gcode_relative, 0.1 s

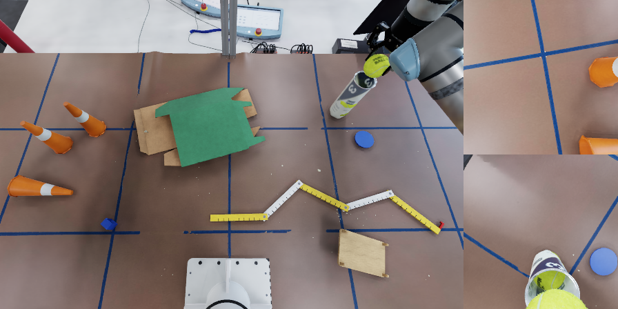R 669 -466 274, 0 -1 -100, -85 -53 0, 64. L 454 814 227, 5 1 -100, -19 -98 -2, 88. Camera 188 -8 796, 35 -1 -94, -2 -100 1

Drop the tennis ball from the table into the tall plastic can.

T1 G91 G1 X0.1 Y0.0 Z-6.4 A0.0 B0.0 C0.0 S24.1
